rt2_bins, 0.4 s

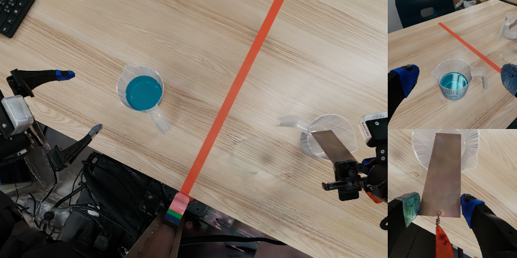R 277 -240 150, 17 14 -98, 59 -81 -1, 43. L 169 210 202, 81 -54 -23, -56 -83 -3, 92. Camera 154 5 752, 10 5 -99, 45 -89 0

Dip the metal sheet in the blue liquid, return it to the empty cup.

0 131 129 119 128 128 128 255 128 128 128 128 128 128 0
